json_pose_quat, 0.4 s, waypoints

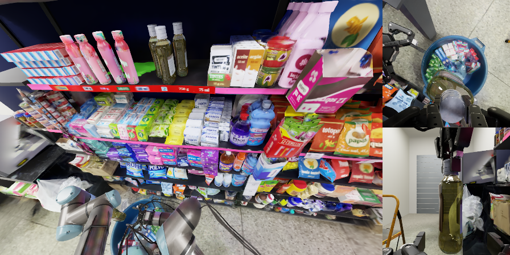R 178 493 803, -6 100 0, 100 6 0, 87. L 168 584 923, 0 0 -100, -53 85 0, 34. Camera 80 -16 1773, 69 16 -70, 15 -99 -8
{"right": {"position": [0.178, 0.493, 0.803], "rotation": [0.517, -0.485, -0.514, -0.483], "gripper": 0.087}, "left": {"position": [0.168, 0.584, 0.923], "rotation": [0.000, -0.276, 0.961, 0.000], "gripper": 0.034}}

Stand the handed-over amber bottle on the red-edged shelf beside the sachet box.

{"right": {"position": [0.171, 0.573, 0.803], "rotation": [0.517, -0.484, -0.515, -0.483], "gripper": 0.088}, "left": {"gripper": 0.000}}
